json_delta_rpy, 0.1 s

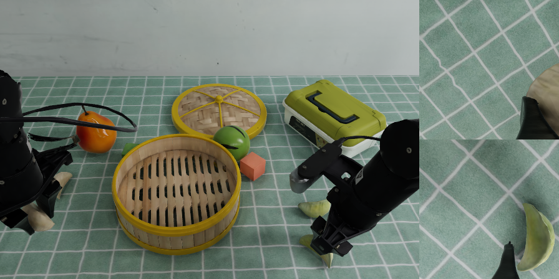R 305 -164 50, 15 16 -97, 68 -73 -1, 57. L 307 260 99, 8 8 -99, 82 -58 2, 25. Camera 11 27 510, 74 -2 -67, -2 -100 1

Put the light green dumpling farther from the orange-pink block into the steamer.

{"right": {"position": {"x": 1.0, "y": 0.9, "z": -8.1}, "grip": 0.49}, "left": {"position": {"x": 15.9, "y": -16.3, "z": 8.4}, "rotation": {"roll": -0.2, "pitch": -1.6, "yaw": -3.1}, "grip": 0.11}}
